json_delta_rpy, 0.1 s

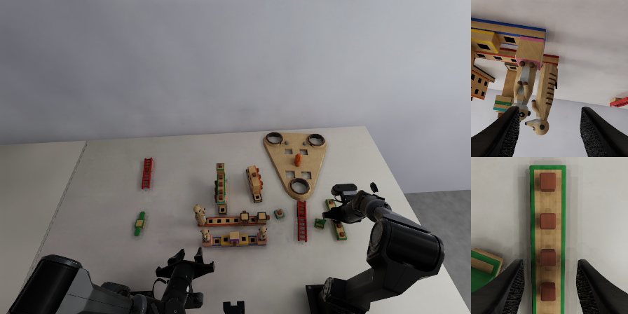R 266 -403 46, 26 -1 -97, 2 -100 1, 42. L 136 114 118, 80 -7 -60, -1 99 -13, 50. Camera -96 -35 887, 62 0 -79, -3 -100 -3

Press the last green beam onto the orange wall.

{"right": {"position": {"x": 1.0, "y": -0.1, "z": -3.6}, "grip": 0.41}, "left": {"grip": 0.49}}
